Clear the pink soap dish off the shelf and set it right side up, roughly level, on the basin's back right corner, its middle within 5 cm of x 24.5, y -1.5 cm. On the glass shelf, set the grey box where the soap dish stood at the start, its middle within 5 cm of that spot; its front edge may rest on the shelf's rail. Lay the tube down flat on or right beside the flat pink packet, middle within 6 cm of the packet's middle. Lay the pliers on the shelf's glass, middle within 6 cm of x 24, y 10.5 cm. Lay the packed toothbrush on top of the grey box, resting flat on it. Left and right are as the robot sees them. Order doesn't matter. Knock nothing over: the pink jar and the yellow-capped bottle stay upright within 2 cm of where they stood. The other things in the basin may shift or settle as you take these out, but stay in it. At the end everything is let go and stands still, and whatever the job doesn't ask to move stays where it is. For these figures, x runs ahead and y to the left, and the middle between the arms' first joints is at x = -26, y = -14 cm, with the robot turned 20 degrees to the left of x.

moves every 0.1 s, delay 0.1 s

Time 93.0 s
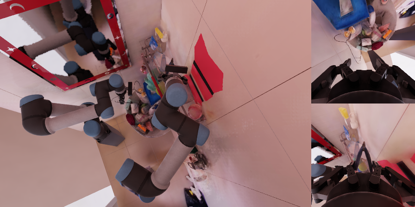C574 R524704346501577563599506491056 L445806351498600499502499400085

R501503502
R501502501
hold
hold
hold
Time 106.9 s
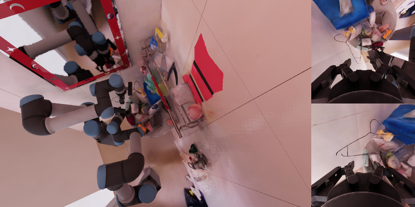C574 R440853341513574566598500480065 L445806351498600499502499400085

R507511518495500501490
R508512520495501501460
R508513521495501501469
R509513521495501501482
R509513520495500501483
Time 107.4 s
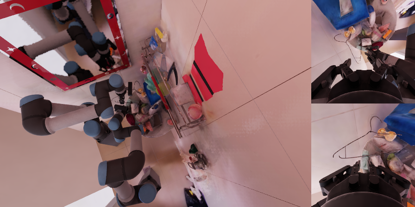C574 R442856347513577563598500480014 L445806351498600499502499400085

R507511516496500500494
R506510512
R504508508
R503507506
R503507504
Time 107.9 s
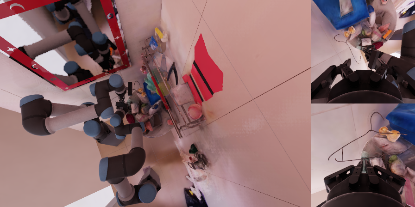C574 R443859350512579560598500480008 L445806351498600499502499400085

R503507503
R503506498500497500500
R502504493500494500500
R502502488500491500500
R502501485500490500500
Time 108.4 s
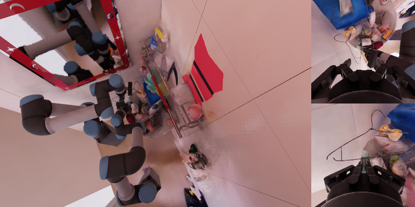C574 R443861350510579561599500483008 L445806351498600499502499400085

R502500487500492500500
R503501486500491500500
R503501486500492500500
R503500487500492500500
R503497490499494500500
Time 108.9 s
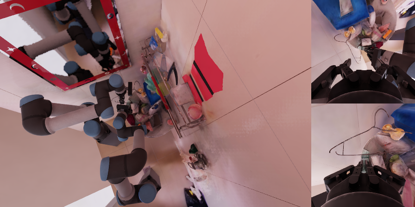C574 R443861346505579562600500492008 L445806351498600499502499400085

R502493493499496500500
R502493494499500500520
R501493494499503500520
R501494493499504501520
R500495492500505501520
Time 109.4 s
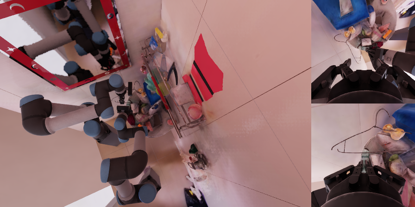C574 R443860344503579561600500494021 L445806351498600499502499400085

R500496492500505501507
R500497492500505501500
R500497494500504501500
R500497494500504501519
R500497495499504501519
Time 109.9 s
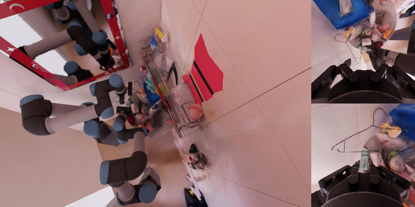C574 R443859342505579561599502489028 L445806351498600499502499400085

R500498495499503501519
R499498495499503500519
R499498495500503500507
R499498495500503500500
R500497495500503501500
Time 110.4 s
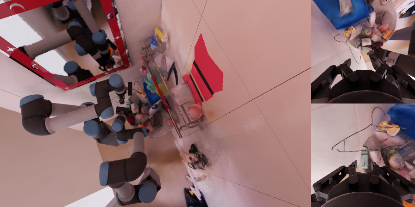C574 R443859341507580560599502486047 L445806351498600499502499400085

R500497495500503501500
R500497495500503501500
R500497495500503501500
R500498495500503500500
R500498495500503500500
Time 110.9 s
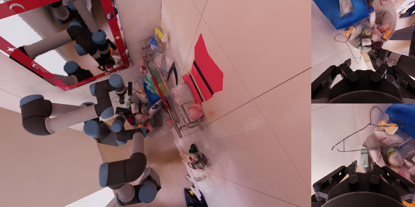C574 R443858339507580560599504483047 L445806351498600499502499400085

R500498496
R500498497
R500498498
R501498499
hold
